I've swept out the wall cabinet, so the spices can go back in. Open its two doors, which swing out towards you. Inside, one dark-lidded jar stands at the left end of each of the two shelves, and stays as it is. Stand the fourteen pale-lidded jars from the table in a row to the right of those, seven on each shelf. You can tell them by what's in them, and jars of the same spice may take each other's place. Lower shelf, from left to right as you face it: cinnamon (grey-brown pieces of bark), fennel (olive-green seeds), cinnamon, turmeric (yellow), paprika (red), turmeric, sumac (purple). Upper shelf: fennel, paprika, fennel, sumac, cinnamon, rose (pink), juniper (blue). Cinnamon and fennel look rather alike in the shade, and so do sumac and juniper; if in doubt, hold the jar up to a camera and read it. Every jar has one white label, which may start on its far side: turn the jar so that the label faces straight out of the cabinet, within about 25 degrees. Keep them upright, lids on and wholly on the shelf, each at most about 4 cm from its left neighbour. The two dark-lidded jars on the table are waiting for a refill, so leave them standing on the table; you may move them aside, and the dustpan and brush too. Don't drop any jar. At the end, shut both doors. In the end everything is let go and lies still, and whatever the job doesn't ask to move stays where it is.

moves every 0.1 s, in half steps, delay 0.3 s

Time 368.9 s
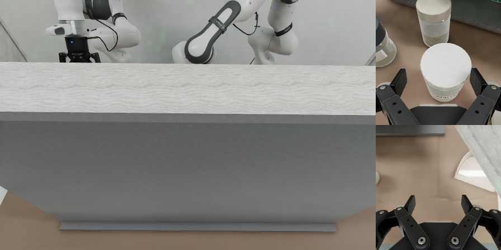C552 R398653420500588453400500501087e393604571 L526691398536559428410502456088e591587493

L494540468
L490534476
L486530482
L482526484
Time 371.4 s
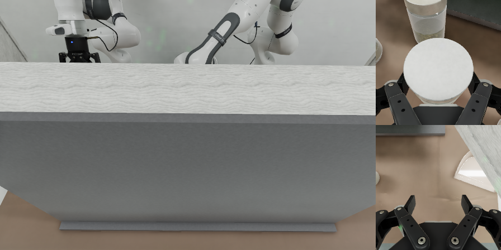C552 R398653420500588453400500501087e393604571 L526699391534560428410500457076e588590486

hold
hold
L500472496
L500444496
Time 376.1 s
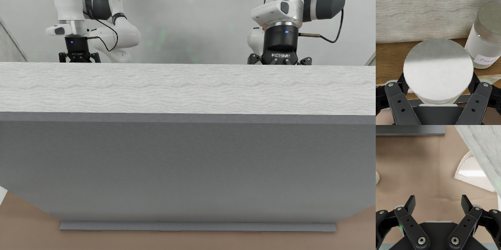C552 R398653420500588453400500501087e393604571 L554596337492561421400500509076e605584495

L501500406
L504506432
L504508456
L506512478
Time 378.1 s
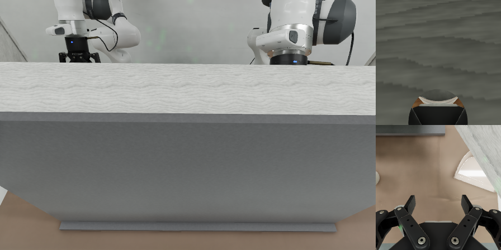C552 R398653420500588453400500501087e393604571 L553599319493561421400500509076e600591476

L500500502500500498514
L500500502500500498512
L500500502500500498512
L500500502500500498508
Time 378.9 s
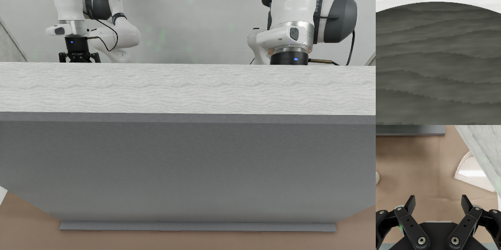C552 R398653420500588453400500501087e393604571 L553597318492560420400499509088e600591476

L500508502
L500506502
hold
hold
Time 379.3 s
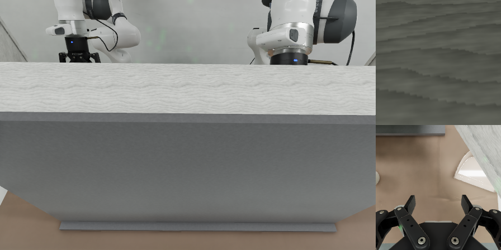C552 R398653420500588453400500501087e393604571 L553598318493561421400500509088e600592476

hold
hold
hold
L502492510
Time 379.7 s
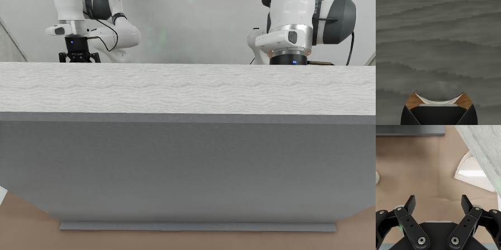C552 R398653420500588453400500501087e393604571 L553599318493561421400501509088e600591476

L504486518
L506478530
L506470540
L508468550
L508468556
L511460574
L513450590
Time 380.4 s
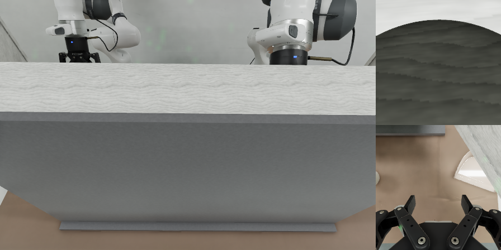C552 R398653420500588453400500501087e393604571 L553595321493560420400501510088e601590479

L515462598506496502500
L517478602510492502500
L517522592518486502500
L517560580524480502500
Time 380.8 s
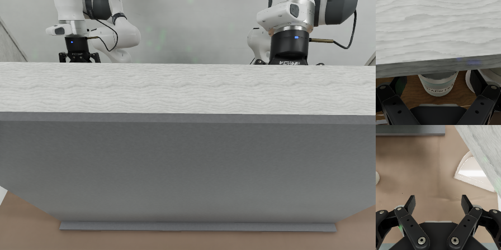C552 R398653420500588453400500501087e393604571 L553589328493560420400501510088e602587484

L517604574532472502500
L517634572538466504500
L517652576542462506500
L517658580544458508500
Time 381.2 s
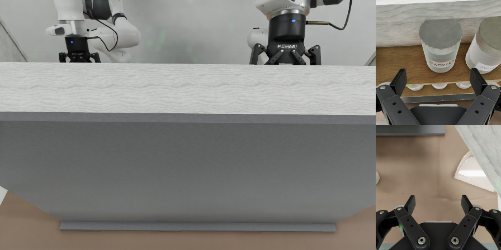C552 R398653420500588453400500501087e393604571 L556593342499568427400501503088e604584493

L513658580544454510500
L507658578544450512500
L493660572542444516500
L478666564542440522500
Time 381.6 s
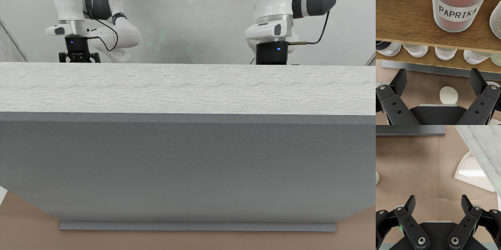C552 R398653420500588453400500501087e393604571 L558618352511583446401501483088e603584494

L460670552542434528500
L448670544540428530500
L432666534536420532500
L418660527532412532500
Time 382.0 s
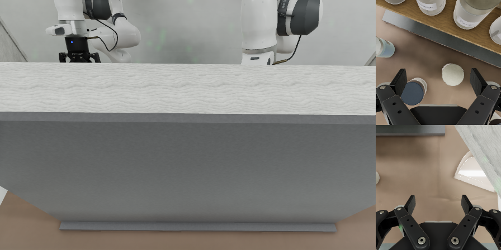C552 R398653420500588453400500501087e393604571 L558642363517593468410502456088e601586490

L406642517526410532500
L400626507520412530500
L402596495514420526500
L406576485508428524500
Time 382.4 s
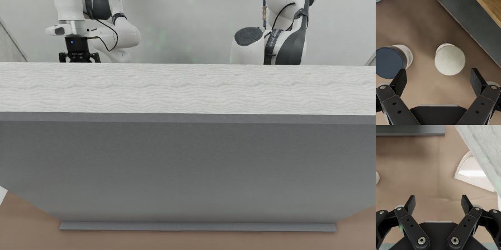C552 R398653420500588453400500501087e393604571 L551665368513598488432500427088e598589482

L420552481506442520500
L432536480504454516500
L450518482502468514500
L464506484500480512500
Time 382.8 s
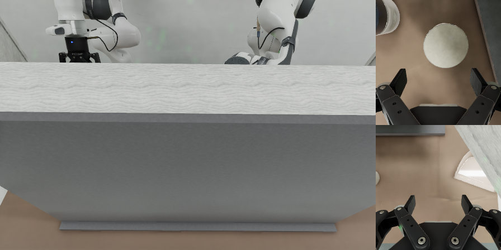C552 R398653420500588453400500501087e393604571 L539681369506600498465501406088e594594474

L474500488500488510500
L480498490502490508500
L480498490502492508500
L480498492502492508500
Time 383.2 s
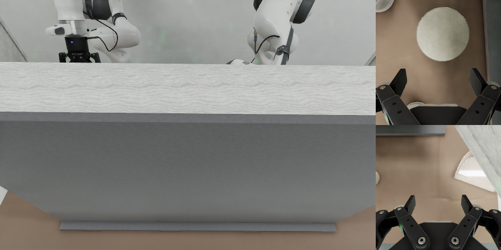C552 R398653420500588453400500501087e393604571 L535685368504600499477500403088e592597471

L484500492502494506500
L488502494
L492504496
L496502498
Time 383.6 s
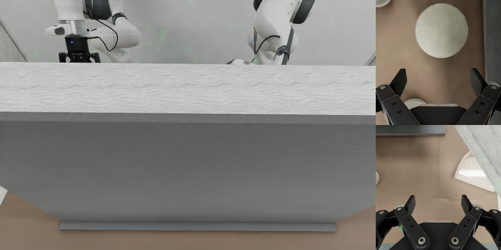C552 R398653420500588453400500501087e393604571 L533684368501600500480500402088e592597470

hold
hold
L504498502
L504498502
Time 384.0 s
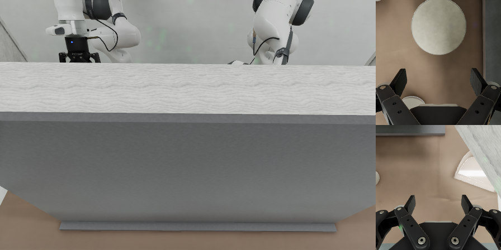C552 R398653420500588453400500501087e393604571 L532685367500600500481500402088e592598469

L504498504
L502498504
L502498504
L502498504
L502498504
L502498504
L502498504
L502498504
L502498504
L502498504
hold
L506520502
L512540500
L520562498
L526576494
L536572488
L544562484
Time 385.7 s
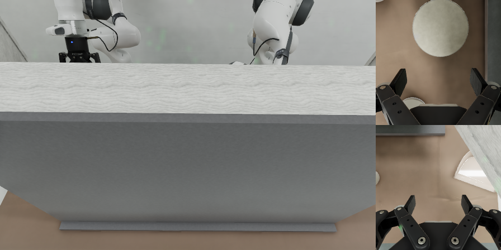C552 R398653420500588453400500501087e393604571 L533687368501600502481502402088e592598469

L546546482496504504500
L546534480496504504500
L542526482496504504500
L538522484496504504500
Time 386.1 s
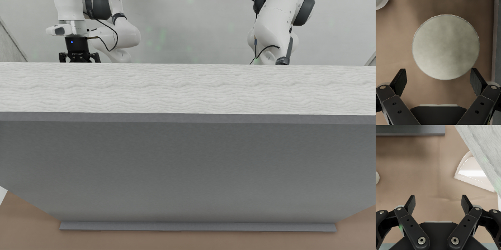C552 R398653420500588453400500501087e393604571 L538696368502600502483502402088e592598468

L524516488496506504500
L512512492496506504500
L504508494496506504500
L500506496496504504500
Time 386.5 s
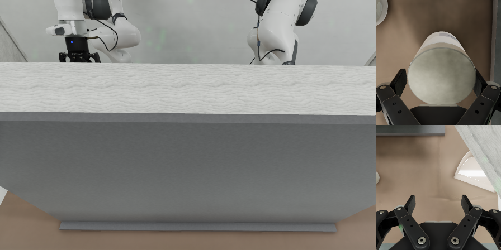C552 R398653420500588453400500501087e393604571 L544699365502600502483502401088e594598468

L500506496496504504500
L500506496496504504500
L502506498
L504502500
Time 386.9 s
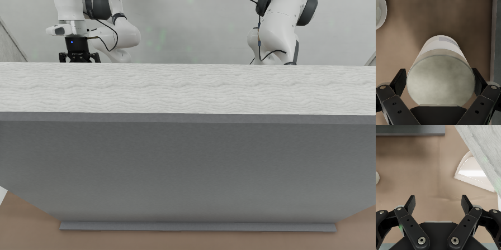C552 R398653420500588453400500501087e393604571 L545700365501600502483502402088e594598468

L504498502
L502496502
L500496502
hold
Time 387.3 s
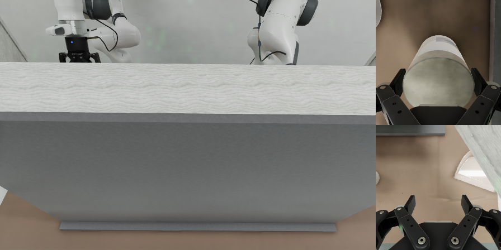C552 R398653420500588453400500501087e393604571 L545701364500600500481500402088e595598468

hold
hold
hold
hold
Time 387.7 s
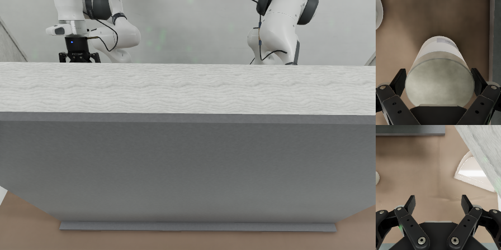C552 R398653420500588453400500501087e393604571 L546700365500600500481500402088e595597468

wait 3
L500502498500500500460
L500502498500500500460
L498502498500500500460
L500502500500500498460
L498502500500500498460
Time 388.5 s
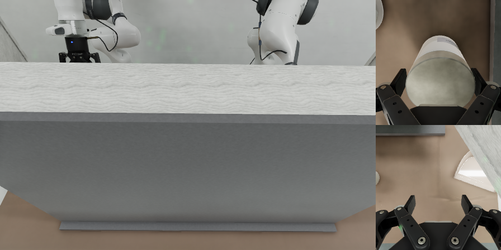C552 R398653420500588453400500501087e393604571 L546700365500600500481500402082e595597468

L498502500500500498460
hold
hold
hold
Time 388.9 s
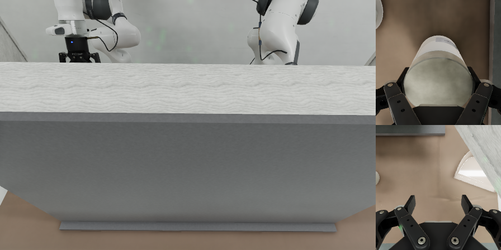C552 R398653420500588453400500501087e393604571 L545700365500600500481500402077e595597468

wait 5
L502484498
L502468498500502498490
L502464498500512498490
L504462496500520498490
L504466496500538500490
L506470496498550500490
L508474496498568500490
L510474494498580500490
L512474494498596500490
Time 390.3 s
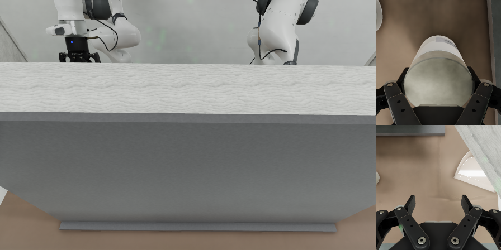C552 R398653420500588453400500501087e393604571 L544699365500600501470500405078e595597468

L514476494498604500490
L512476494498610498490
L512478494498612498490
L510480496500612498490
